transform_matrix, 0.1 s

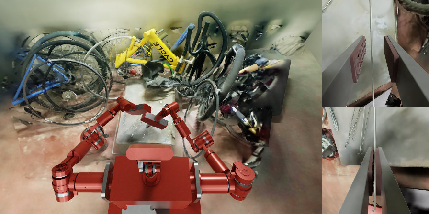R 449 64 137, 15 42 -90, -18 -88 -44, 2. L 547 49 132, 16 -55 -82, -19 -83 52, 21. Camera -190 -42 1325, 56 1 -83, 1 -100 0
right matrix: 0.972 -0.182 0.152 0.449 -0.230 -0.878 0.419 0.064 0.057 -0.442 -0.895 0.137; gripper: 0.002
left matrix: 0.969 -0.191 0.158 0.547 -0.074 -0.832 -0.550 0.049 0.237 0.521 -0.820 0.132; gripper: 0.021

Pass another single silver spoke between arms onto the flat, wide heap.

right matrix: 0.972 -0.181 0.152 0.449 -0.229 -0.879 0.419 0.065 0.058 -0.442 -0.895 0.137; gripper: 0.000
left matrix: 0.969 -0.192 0.158 0.547 -0.075 -0.831 -0.551 0.051 0.237 0.522 -0.820 0.130; gripper: 0.016
